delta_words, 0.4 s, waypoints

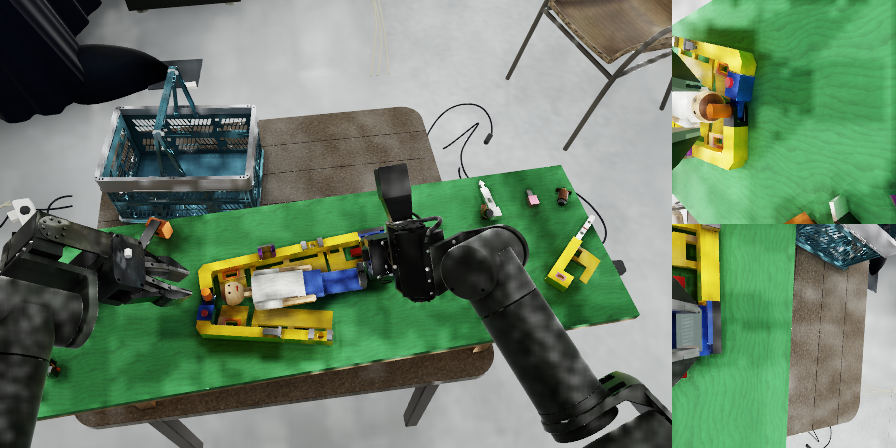R 72 755 459, -15 77 62, 97 0 23, 28. L -239 711 358, 62 77 16, -25 0 97, 27. Camera 937, 0 84 55, 100 0 0

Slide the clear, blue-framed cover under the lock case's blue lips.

R left 2 away 1 tipright 1 close 28 L right 0 open 1
